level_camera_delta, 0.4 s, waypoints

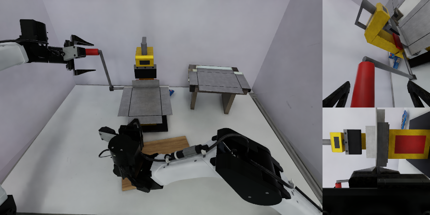R -87 421 400, 5 1 100, 1 100 -1, 2. L -276 279 614, 83 28 48, 3 84 -54, 95. Camera 589, 1 66 75, 100 -1 0

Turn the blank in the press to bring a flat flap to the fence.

R503479485500500499498 L477479485506500500501
